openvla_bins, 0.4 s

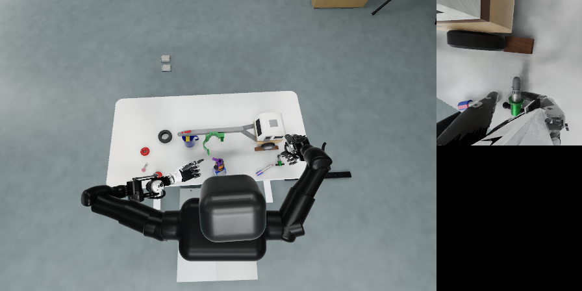R 359 63 1224, -52 24 82, 84 3 53, 31, tips -17 118 199, -17 166 214, -29 117 165, -49 121 160, -70 124 156. L -82 75 1051, 81 -58 -12, 13 -2 99, 42, tips 19 98 206, 21 171 209, 30 114 158, 51 119 153, 72 125 149. Camera 1207, 1 -35 -94

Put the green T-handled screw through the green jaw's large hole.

127 130 135 128 128 128 79 128 128 128 128 128 128 128 128 128 128 128 128 128 128 128 128 128 128 128 128 128 101 128 128 128 128 128 128 128 128 128 128 128 128 128 128 128
